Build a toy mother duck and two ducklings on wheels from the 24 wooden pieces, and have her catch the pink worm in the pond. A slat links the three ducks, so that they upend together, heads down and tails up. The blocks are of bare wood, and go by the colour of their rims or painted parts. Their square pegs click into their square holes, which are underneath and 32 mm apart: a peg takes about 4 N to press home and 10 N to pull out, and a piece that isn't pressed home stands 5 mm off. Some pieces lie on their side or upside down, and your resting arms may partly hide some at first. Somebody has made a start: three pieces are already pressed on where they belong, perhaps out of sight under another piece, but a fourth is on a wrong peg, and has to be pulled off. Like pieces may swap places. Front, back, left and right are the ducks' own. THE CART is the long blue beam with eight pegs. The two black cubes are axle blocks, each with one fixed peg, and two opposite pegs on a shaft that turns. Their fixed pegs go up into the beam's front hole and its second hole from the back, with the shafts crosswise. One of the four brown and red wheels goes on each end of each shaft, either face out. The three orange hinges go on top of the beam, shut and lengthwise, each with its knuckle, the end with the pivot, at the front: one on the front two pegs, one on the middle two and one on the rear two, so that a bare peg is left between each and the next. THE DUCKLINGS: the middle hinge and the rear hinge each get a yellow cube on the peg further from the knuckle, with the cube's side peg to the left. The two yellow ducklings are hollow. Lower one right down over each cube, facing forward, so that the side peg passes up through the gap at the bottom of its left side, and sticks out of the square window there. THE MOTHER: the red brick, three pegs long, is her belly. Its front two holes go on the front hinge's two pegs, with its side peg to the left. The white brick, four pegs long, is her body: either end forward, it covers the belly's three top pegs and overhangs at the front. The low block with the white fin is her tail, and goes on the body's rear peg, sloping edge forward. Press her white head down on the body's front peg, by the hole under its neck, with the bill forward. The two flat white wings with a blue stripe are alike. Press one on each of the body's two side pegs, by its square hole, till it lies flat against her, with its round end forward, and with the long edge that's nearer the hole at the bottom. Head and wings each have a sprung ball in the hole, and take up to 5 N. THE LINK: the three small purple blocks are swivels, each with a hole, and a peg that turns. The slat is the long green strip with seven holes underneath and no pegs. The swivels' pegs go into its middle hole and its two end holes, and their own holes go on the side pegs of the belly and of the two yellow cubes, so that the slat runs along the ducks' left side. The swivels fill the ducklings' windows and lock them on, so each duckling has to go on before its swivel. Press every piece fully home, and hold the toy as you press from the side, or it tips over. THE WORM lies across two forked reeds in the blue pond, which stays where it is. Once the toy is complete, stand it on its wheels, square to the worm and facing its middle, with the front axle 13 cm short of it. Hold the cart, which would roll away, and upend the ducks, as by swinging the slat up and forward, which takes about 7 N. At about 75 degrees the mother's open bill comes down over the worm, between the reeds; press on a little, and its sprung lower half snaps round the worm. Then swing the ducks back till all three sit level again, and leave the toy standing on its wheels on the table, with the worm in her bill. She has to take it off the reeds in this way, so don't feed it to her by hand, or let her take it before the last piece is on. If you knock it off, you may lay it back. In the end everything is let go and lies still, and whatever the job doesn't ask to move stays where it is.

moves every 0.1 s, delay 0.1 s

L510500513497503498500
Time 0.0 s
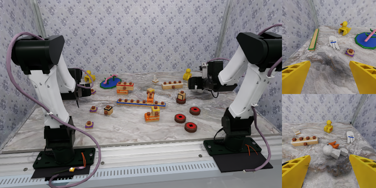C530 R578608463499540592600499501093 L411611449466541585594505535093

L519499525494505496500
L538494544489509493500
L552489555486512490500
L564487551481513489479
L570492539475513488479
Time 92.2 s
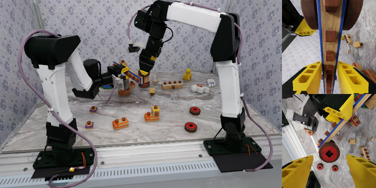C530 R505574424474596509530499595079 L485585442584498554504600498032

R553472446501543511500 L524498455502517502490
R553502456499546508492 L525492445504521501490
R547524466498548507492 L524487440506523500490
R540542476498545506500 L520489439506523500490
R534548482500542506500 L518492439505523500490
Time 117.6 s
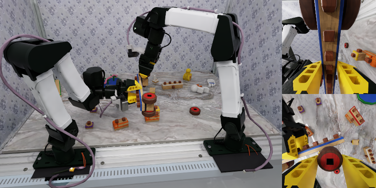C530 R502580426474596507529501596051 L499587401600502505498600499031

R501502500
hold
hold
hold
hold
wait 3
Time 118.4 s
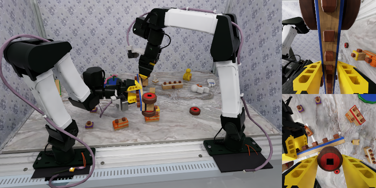C530 R502581427475597507529501596051 L499587401600502505498600499031

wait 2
R502504499500500499490 L500495500504500498490
R504508498499500498490 L500490500507500497490
R505511497498500497490 L501486500510500496490
R506511496498500497490 L501483500513500495490
R507510496497500497490 L500480500515500495490
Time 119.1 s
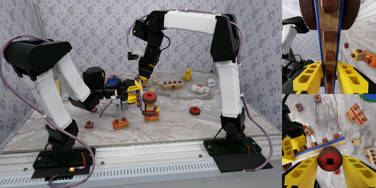C530 R502584427475597506529501596051 L499588401600502505498600497031

R508511495497500497490 L500477501518499494490
R508511494497499496490 L500472501521500493490
R509512492496499496490 L501468500523500492490
R509512492496499495490 L501467500524500491490
R510512493496499495490 L501467500524500491490
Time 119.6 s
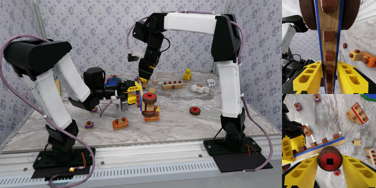C530 R502585427475597506529501596051 L499589401600503505497600495031

R510511493496499495490 L500466501524499491490
R510511493496499495490 L500466501524500491490
R509511493496499494490 L500466501524500491490
R509511492496499494490 L500466501524500491490
R510511493496499494490 L501467501524500491490
R510511493496499494490 L501467500524500491490
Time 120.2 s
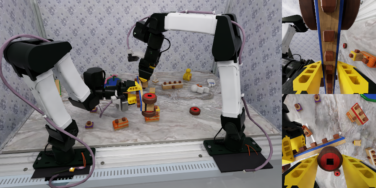C530 R502585427474596507529501596051 L499589401600503505497600496031

R510512493495499494490 L501467500523500491490
R510512493495499494490 L500467501521500491490
R510513493495499494490 L500468501521500491490
R510514492495499493490 L500468500520500491490
R510515492495499493490 L501469499519501492490
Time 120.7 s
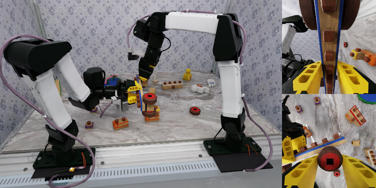C530 R502584427473596508529500596051 L499588402600503506497600499031

R510517492494499492490 L501471499518500492490
R510518492494499492490 L500472499517500492490
R510520492493499492490 L500473499517500492490
R510520492493499492490 L500473499516500492490
R510520491493499492490 L499473499516500492490
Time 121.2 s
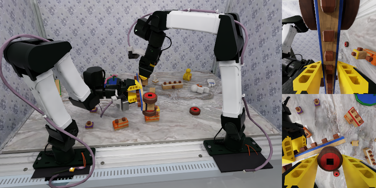C530 R502583428472596509529499596051 L499587402600502506498600501031

R509521491493499491490 L499474498516500493490
R509522491493499491490 L499475498516500493490
R509522491493499491490 L499475497515500493490
R509522490493499491490 L499475497515501493490
R509523490492499491490 L499475497515501493490
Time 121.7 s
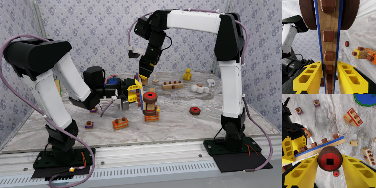C530 R502582428471595510530499596051 L499587403600502506498600502031

R510523490492499491490 L499476497515501493490
R510524490492499491490 L499476497515501493490
R509524490492499491490 L500476497515501493490
R509524490492499491490 L500477497515501493490
R510525490492499490490 L499477497514501493490
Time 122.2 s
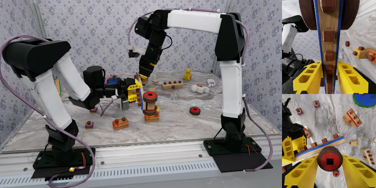C530 R502581428471595511530498596051 L499587403600502506498600503031

R510525490492499490490 L499478497514501493490
R507520492493499492490 L499484497510501495490
R505514495495499495490 L500490497506501496490
R502509497497500497490 L499496497502501498490
R501505498498500499490 L499503498498501500490
R501506497498500498529 L499504498
R501507497497499498529 L499504497497501500490
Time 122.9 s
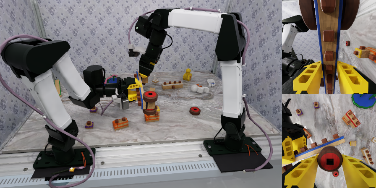C530 R502580428470595512530497595053 L499586403600501506498600505031

R501509497496499498524 L499508495495501500490
R497513491494498497500 L498513498491499501490
R497513490494498497500 L499514499490498501490
R497513490494498497500 L499514499489498501490
R499509490494498497500 L499513499490498501490
R500504490494497497500 L499513498490499501490
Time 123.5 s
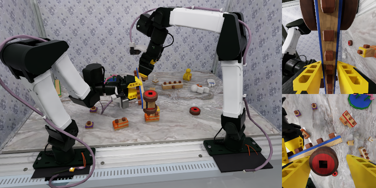C530 R503579430470594515531495595079 L499584403600500505500599510031

R503495489494497497500 L499514498491499502490
R505488488494498497500 L499516498490499502490
R514483491495502497500 L499520498487499503490
R521476494496507499500 L499526499484499506490
R541468501498520502500 L500528503474499507490
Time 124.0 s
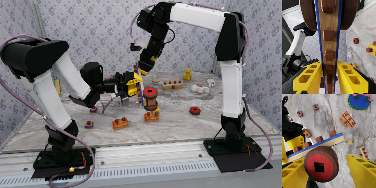C530 R504575429470595513531497595079 L499579402600494504506598520031

R558459507501532506500 L501527509466497507490
R571458511504542509500 L503522515456497506490
R576462509506547510500 L504518519449496505490
R570493504503546508500 L505509526443495503490
R562521506500546506500 L505504530438493502490
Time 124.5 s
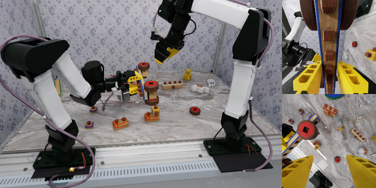C530 R523566431472593523562499578079 L500578404600494506506600500031

R554546506498542503500 L504500530436492500490
R546554506499539503500 L503498529434491499490
R539555502501534503500 L502500527433491498490
R536554499503531502500 L501502526432491497490
R534552495504528502500 L501504524432492496490
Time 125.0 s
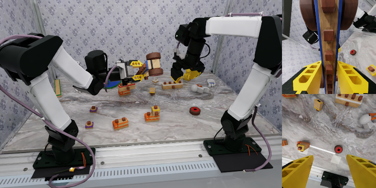C530 R548591428490597524594501535079 L502568415598493516515581443031

R534552492504527501500 L500506524433492494490
R531546492505524501500 L500508523434492493490
R527539493506521501500 L499510523435492491490
R518529500507516502500 L500513524436492490490
R511523506507512502500 L500515524437492489490
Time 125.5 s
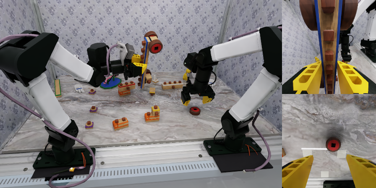C530 R561614420500598520600498509079 L503564422597494525526535410031

R504509511507507502500 L501521526438492487490
R501500512507505502500 L501528528438492487490
R501496510505504501500 L501535529438491485490
R502496506503503500500 L500532529441491483490
R504497503502503499500 L500531528445491481490
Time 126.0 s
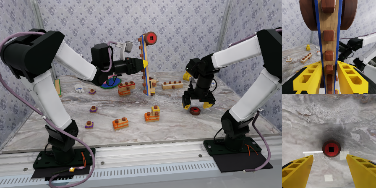C530 R563621420499597524600501501079 L503566430593496535533470410031

R504497502502503499500 L499531527447491480490
R503497501 L497532526449491478490
R502498501 L496533524450490477490
R501498501 L495532521453491478490
R501498500 L494533518456491479490
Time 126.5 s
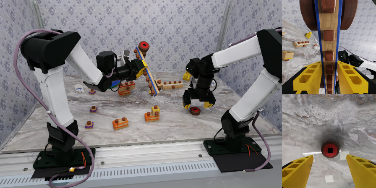C530 R563621421501597526600500498079 L503576439588496547523416451031

R500498500 L493531514461492481490
L493532512465493484490
L493532509469494487490
L493532508472495489490
L494529505478496494490
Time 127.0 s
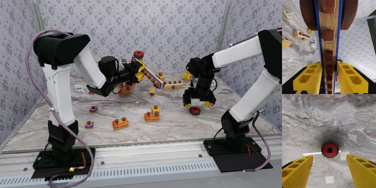C530 R564620421501596527600500498079 L502581444583494555502401485031

L495527502483497498490
L495524501487498501490
L496525500489498502490
L496526500490498503490
L496527500490498504490
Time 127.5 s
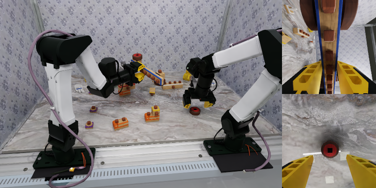C530 R564620421501596527600500498079 L502582445582492557495400493031

L497525501491499504490
L498519501493499504490
L499514501494500503490
L499511501496500503490
L499507501497500502490
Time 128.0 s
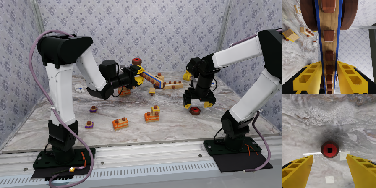C530 R564620421501596527600500498079 L501587445582498558498400500031

L500503500
hold
hold
L500497500
L500497500
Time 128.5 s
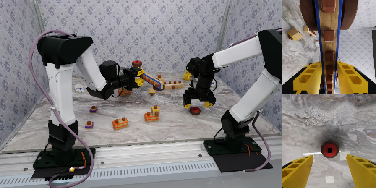C530 R564620421501596527600500498079 L501589445582501558500400503031

L500497500
L500497500
L500497500
L500497500
L501497500
L501497499
L501497499
L500497500
L500497500
R500507502 L500497500
R500513504499499500500 L500497500
R499519506 L500497500
R499522509500498500500 L500497500
R498520509 L500497500
R497516510501497501500 L500497500
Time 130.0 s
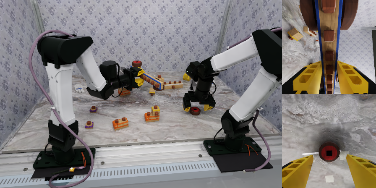C530 R564624421502597525600499498079 L501589445582501558500400503031

R496509509501498501500 L500497500
R497506507 L500497500
R497504505 L500497500
R498504503 L500497500
R499505502 L500497500
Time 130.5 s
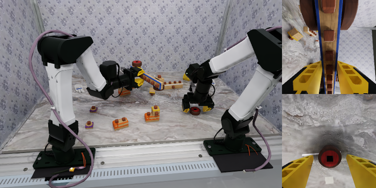C530 R564627423501596527600499498079 L501589445582501558500400503031

R499505502 L500497500
R499504502 L500498500
R498502501 L500498500
R498501501 L500498500
L500498500
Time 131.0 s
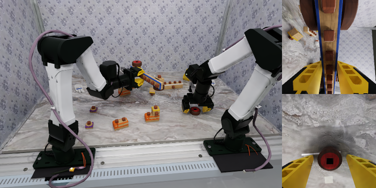C530 R564628423501597526600499499079 L501589445582501558500400503031

L500498500
L500498500
L500498500
hold
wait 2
R500499500500500500460
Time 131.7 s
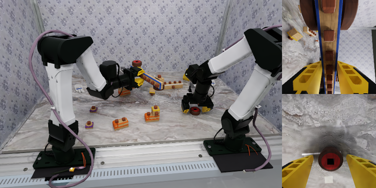C530 R564629423500597526600500500079 L501589445582501558500400502031

R500499500500500500460
R500499500500500500460
R500499500500500500460
R500499500500500500460
R500499500500500500460
